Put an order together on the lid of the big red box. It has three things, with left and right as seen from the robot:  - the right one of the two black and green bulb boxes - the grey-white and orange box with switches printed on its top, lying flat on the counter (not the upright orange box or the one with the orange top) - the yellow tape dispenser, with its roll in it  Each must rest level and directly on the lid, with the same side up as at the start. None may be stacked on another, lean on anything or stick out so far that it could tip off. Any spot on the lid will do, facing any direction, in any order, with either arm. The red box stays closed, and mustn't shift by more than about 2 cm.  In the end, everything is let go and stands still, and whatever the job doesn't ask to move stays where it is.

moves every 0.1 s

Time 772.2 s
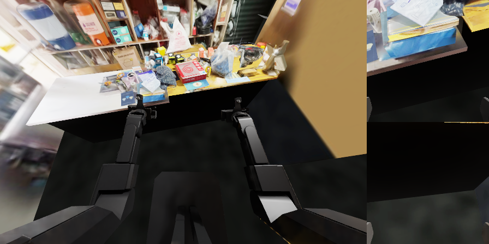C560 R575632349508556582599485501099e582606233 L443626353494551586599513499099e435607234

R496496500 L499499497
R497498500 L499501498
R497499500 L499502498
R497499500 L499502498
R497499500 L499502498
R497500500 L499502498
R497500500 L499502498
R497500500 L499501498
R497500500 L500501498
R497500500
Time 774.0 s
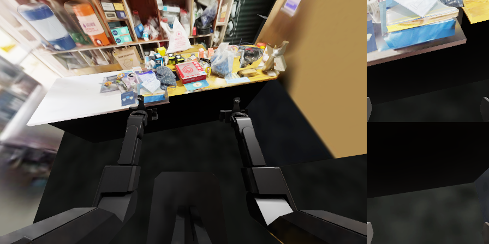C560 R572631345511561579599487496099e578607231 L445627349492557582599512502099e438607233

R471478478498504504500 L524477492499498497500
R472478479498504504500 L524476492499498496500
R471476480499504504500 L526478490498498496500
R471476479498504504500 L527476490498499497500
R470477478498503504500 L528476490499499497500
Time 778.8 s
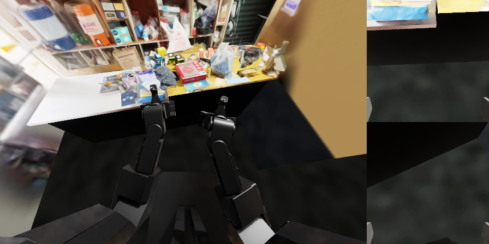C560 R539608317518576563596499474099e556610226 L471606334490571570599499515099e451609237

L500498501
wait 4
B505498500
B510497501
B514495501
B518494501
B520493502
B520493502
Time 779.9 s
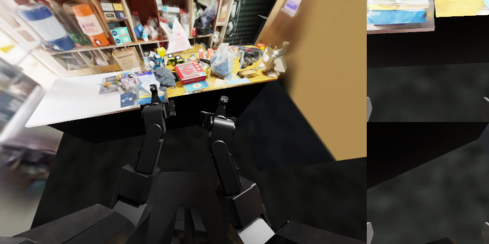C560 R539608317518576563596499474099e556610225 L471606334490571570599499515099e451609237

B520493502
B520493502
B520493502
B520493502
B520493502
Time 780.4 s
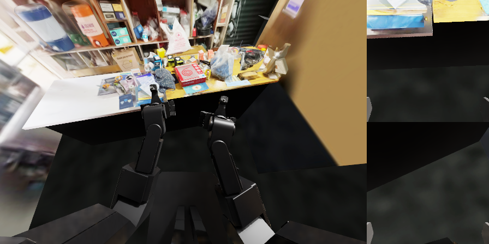C560 R539608317518576563596499474099e556610225 L471606334490571570599499515099e451609237

B520493502
B520493503
B520493503
B520493502
B520493502
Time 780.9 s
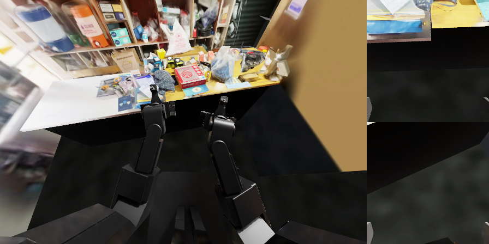C560 R539608317518576563596499474099e556610225 L471606334490571570599499515099e451609237

B520493502
B520493502
B520494502
B519494503
B519494503
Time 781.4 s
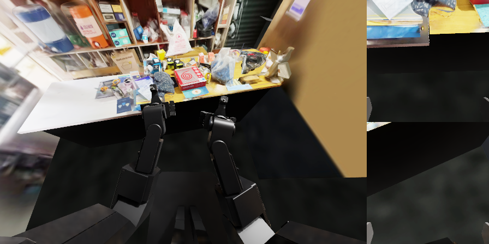C560 R539608317518576563596499474099e556610225 L471606334490571570599499515099e451609237

B519493503
B520493502
B520493502
B520493502
B520493502
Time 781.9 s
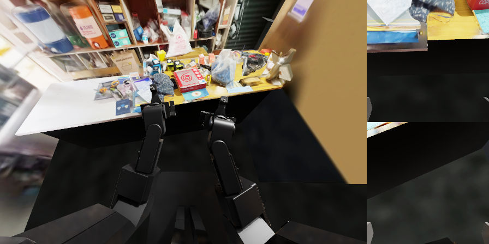C560 R539608317518576563596499474099e556610225 L471606334490571570599499515099e451609237

B520493502
B520493502
B520493502
B520493503
B520493503
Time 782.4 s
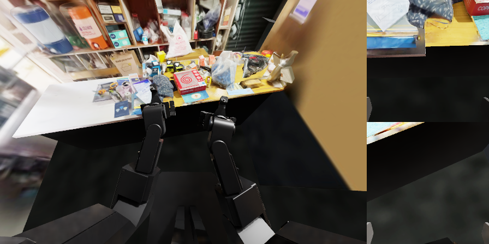C560 R539608317518576563596499474099e556610225 L471606334490571570599499515099e451609237

B520493503
B520493502
B520493502
B520493502
B520493502
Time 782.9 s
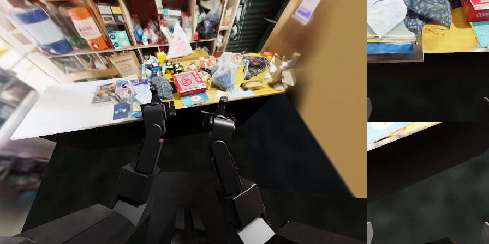C560 R539608317518576563596499474099e556610225 L471606334490571570599499515099e451609237

B520493502
B520493502
B520493503
B520493503
B520493502
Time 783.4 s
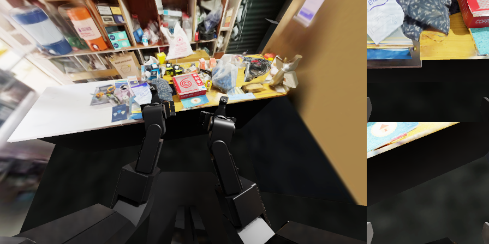C560 R539608317518576563596499474099e556610225 L471606334490571570599499515099e451609237

B520493502
B520493502
B519493502
B519493503
B519493503
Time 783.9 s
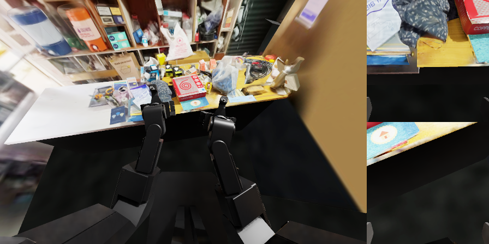C560 R539608317518576563596499474099e556610225 L471606334490571570599499515099e451609237

B520493502
B520493502
B520493502
B520493502
B520493502
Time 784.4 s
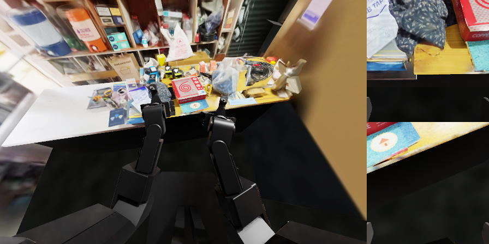C560 R539608317518576563596499474099e556610225 L471606334490571570599499515099e451609237

B520493503
B520493503
B520493503
B520493502
B520493502
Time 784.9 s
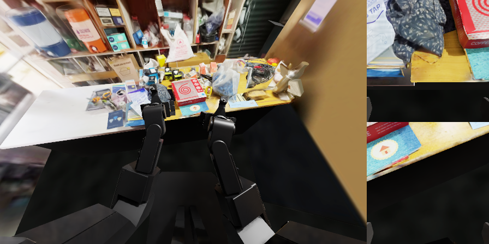C560 R539608317518576563596499474099e556610225 L471606334490571570599499515099e451609237

B520493502
B520493502
B520493502
B520493503
B520493503
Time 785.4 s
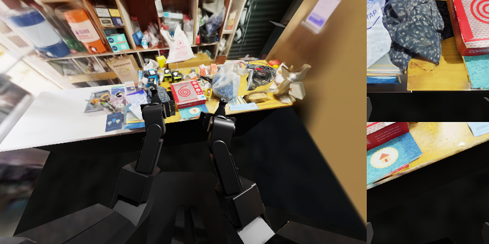C560 R539608317518576563596499474099e556610225 L471606334490571570599499515099e451609237

B520493502
B520493502
B520493502
B520494503
B519494502
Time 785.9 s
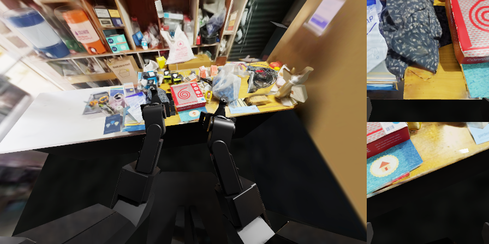C560 R539608317518576563596499474099e556610225 L471606334490571570599499515099e451609237

B519493502
B519493502
B520493503
B520493503
B520493502
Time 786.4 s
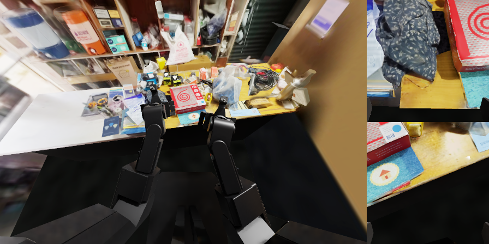C560 R539608317518576563596499474099e556610225 L471606334490571570599499515099e451609237

B520493502
B520493502
B520493502
B520493502
B520493502
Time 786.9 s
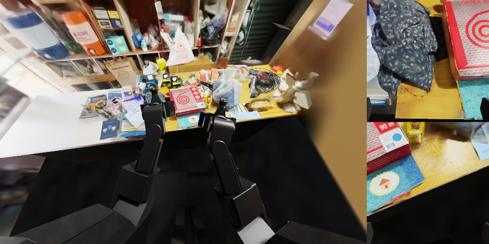C560 R539608317518576563596499474099e556610225 L471606334490571570599499515099e451609237

B520493503
B520493503
B520493502
B520493502
B520493502
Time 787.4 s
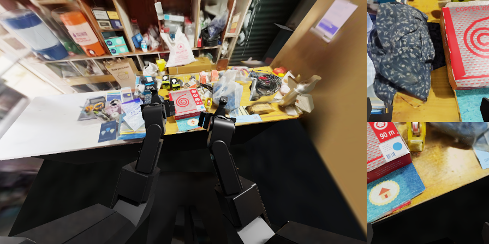C560 R539608317518576563596499474099e556610225 L471606334490571570599499515099e451609237

B520493503
B519493503
B519493503
B519493502
B520493502
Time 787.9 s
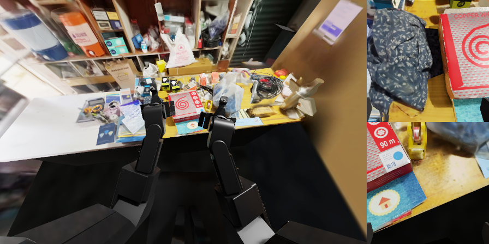C560 R539608317518576563596499474099e556610225 L471606334490571570599499515099e451609237

B520493502
B520493502
B520493502
B520493502
B520493502
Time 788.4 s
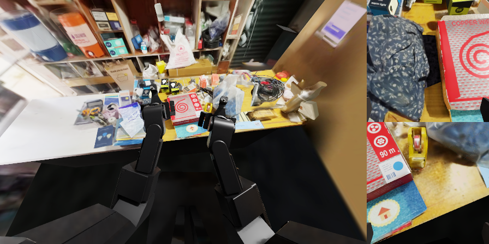C560 R539608317518576563596499474099e556610225 L471606334490571570599499515099e451609237

B520493502
B520493503
B520493503
B520493502
B520493502
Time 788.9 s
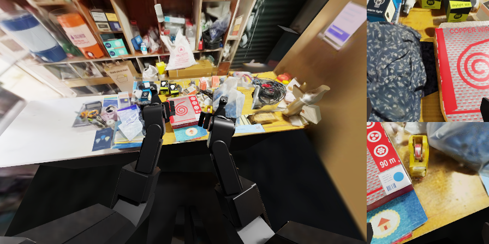C560 R539608317518576563596499474099e556610225 L471606334490571570599499515099e451609237

B520493502
B519493502
B519493503
B519493503
B520493502
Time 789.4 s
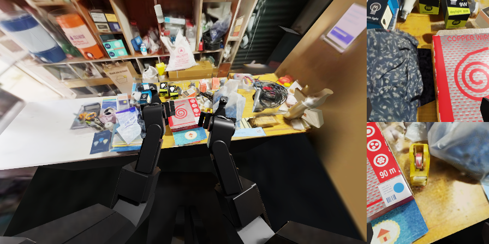C560 R539608317518576563596499474099e556610225 L471606334490571570599499515099e451609237

B520493502
B520493502
B520493502
B520493503
B520493502
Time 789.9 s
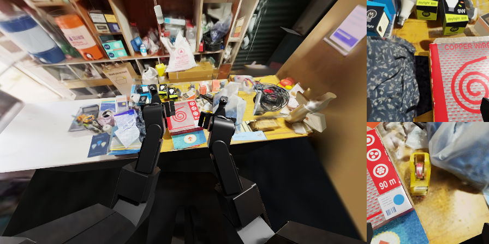C560 R539608317518576563596499474099e556610225 L471606334490571570599499515099e451609237

B520493502
B520493502
B520493502
B520493503
B520493503
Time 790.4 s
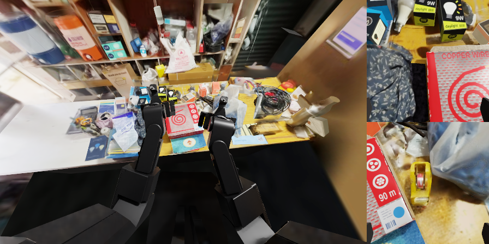C560 R539608317518576563596499474099e556610225 L471606334490571570599499515099e451609237

B519493502
B519493502
B519493502
B520493502
B520493502
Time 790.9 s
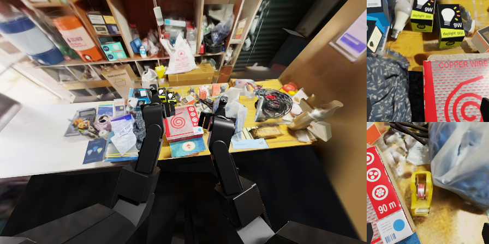C560 R539608317518576563596499474099e556610225 L471606334490571570599499515099e451609237

B520493503
B515494502
B510496501
B506497501
hold
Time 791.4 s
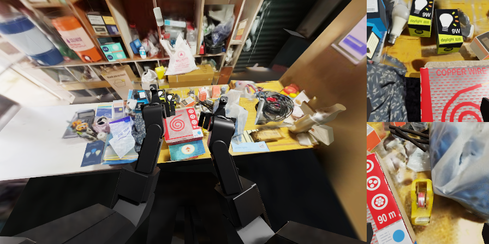C560 R539608317518576563596499474099e556610225 L471606334490571570599499515099e451609238

hold
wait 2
R500506503497502501500 L503506510497500500500
R499513506495503501500 L506513520494499499500
R498519510494504502488 L508519529493498499491
R496524509492504503488 L512523530491498498491
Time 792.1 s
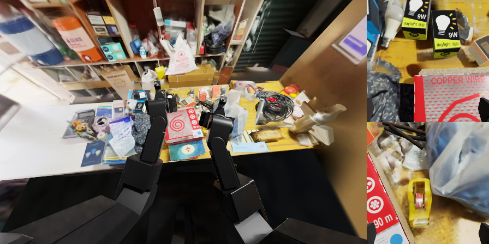C560 R540612319519579559595499470090e556610228 L474609342490575566599500515093e453607246

R494523508492504503494e495499513 L509525527491498498495e502491531
R495524509492504503492e497498516 L508524528491498498494e499490533
R495525511492503503491 L507524528491499501494
R496526510491504503495 L506525528491499500500
R496523508492504502494 L509523524492499499495
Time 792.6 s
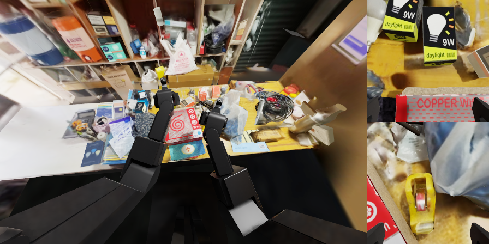C560 R539622324520585548593499463076e554609234 L478619356490582556598500518084e455603261

R493518507493503503494 L509520519493499499495
R493515504494503503500e501498513 L506517515493499498500e498488523
R496512504496502502500e505498512 L503515512494499499500e494488521
R496509504497499500500 L499510512496500503500
R500508501 L498508506497499501500
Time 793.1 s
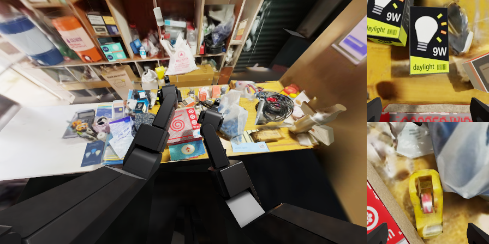C560 R538627326518589542591500460071e554609239 L481624364491587549598499520080e456598271

R499507501 L500508504
R499506502498501500500 L501507504498500500500e494494509
R499507502497501500500e506498509 L501507506e493492512
R498506503e507498510 L498504508498500502500
R499506503498499499500 L496507506497499501500
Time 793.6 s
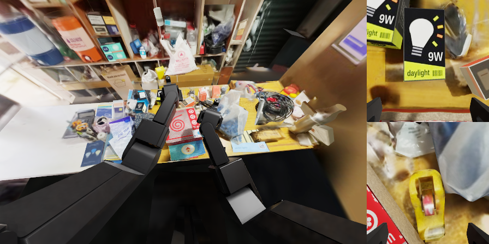C560 R538629327519590540591500458071e555608241 L482626366491588547598499520080e456595274

R499507501 L498507504
R498505500 L500505502
R499503500 L500503500e496497504
R499502500 Le495497503
R499502500 L497500501
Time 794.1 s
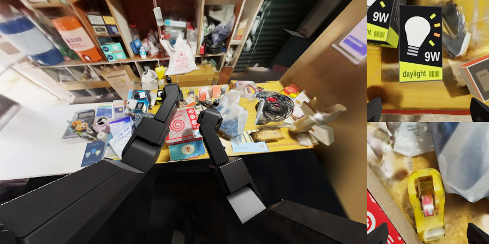C560 R538630327519590539591499458071e555608241 L483627367492588546598499520080e455594276

R499502500 L494501501
R499502500 L495501500
R499502500 L496501500
R499502500 L496501500
L496501500
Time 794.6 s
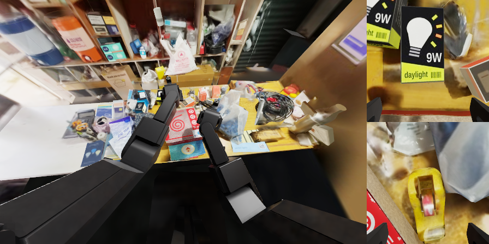C560 R537630327519590538591499458071e555608241 L482627367491588546598499520080e455594276

L496501500
L497501500
hold
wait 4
R501510502500501501490 L499507505
R502520504500502501491 L498515509
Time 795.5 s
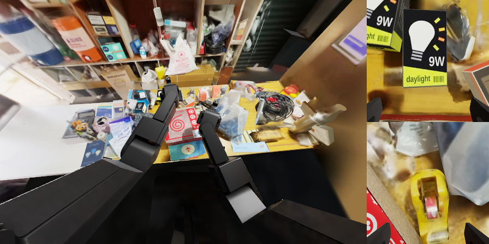C560 R537632328518590540591500458064e556608242 L481629369491588547598500520080e454594277

R504522503498502499495 L496521509
R504518502e508499505 L498523507
R504515503e511498507 L499521507
R506513505 L502519505e502492510
R506515502 L505517505e502491511
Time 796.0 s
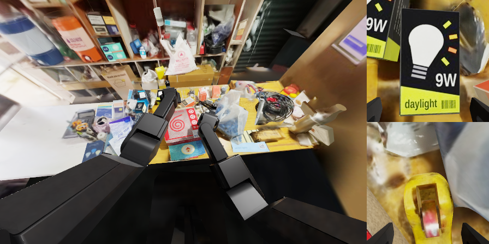C560 R538641329518591538590500457061e558608244 L479639373491588546598499521080e455591281

R503515502 L501515506
R504513503e510498506 L500517506
R504512503e511498508 L502518505
R507509504500499497493 L504517504
R504511501499499499493 L507515503498500498500
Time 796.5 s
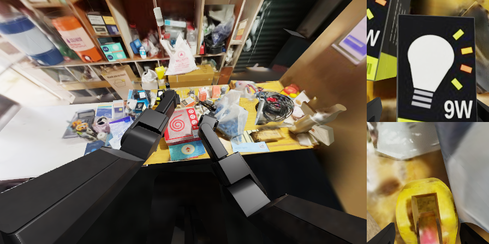C560 R539646331519591538590500456056e560607246 L477646377489588547598501520080e455587285

R501507500500499500460 L508509500498500498460
R502504499499500500460 L507504498498500498460
R502503497499500500460e504499501 L508501498499500498460
R502503497499500500460 L508500498499500498460
R502503497499500499460 L508500498500500498460
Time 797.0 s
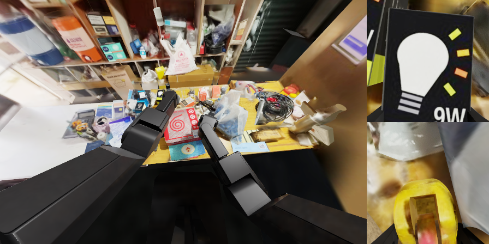C560 R539647332518590539590500457052e561607246 L477647378489588546598502520054e456586287

R503503497 L508500499500500498460
R500499496499498499490 L509494497
R499495495499495499490 L510489496
R498492495499494499490 L512480496
R498489496501493500490 L511475496
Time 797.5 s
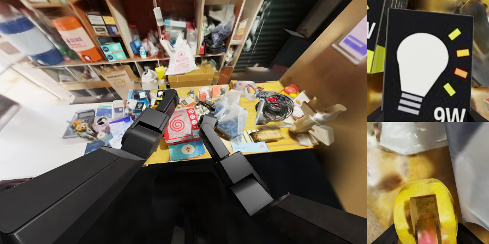C560 R538646331516592537593499462052e564607247 L479644376490590543598500522054e456587286

R496484498502490500490e520497502 L513469497503501499490e493502497
R496480498502487500490e525496503 L510465497e490500499
R498468502503486499490 L507466498503502501490
R496455506504489501490 L508469498503502500490
R494456510506492501490 L509479497
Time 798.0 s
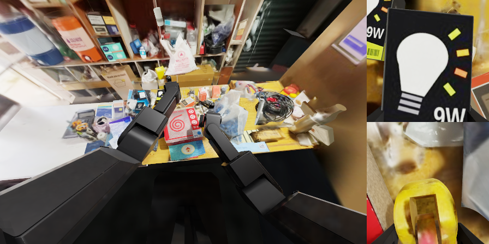C560 R536637329509592537598499481052e573605249 L482630374491590544598499521054e453587285

R497467511506495501490 L505487498
R499479505503496500490 L502494498
R500484503502497500490 L501496498
R499483504504498500490 L502495497
R499481505504498500490 L502494498
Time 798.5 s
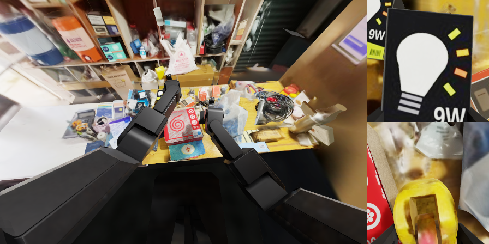C560 R536631330506592539599499486052e575604251 L483628374491589544598499521054e452587285

R498482504503497500490 L502494498e495498501
R500484505504498500490 L502496498e495497502
R501487505504499500490 L501496500
R501490503 L503494501
R501491503 L504494501
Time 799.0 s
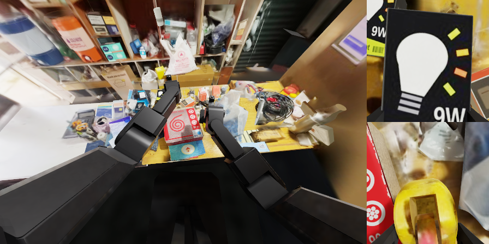C560 R535629331506592539599499488052e575604252 L482628373490589544598500521054e451587286

R501491503 L504494501
R500491503 L504494501
R500491503 L504494501
R500491503 L503496501
R500491503 L502498500
R500491503 L502499500
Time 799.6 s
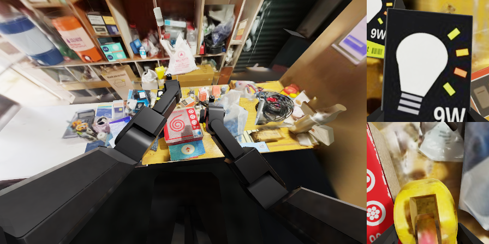C560 R535628331505592540599499488052e575604252 L483627373491589545598500521054e451587286

R501492503 L501498500
R501495502 L501498500
R501497501
R500498500
R500498500
R500498500
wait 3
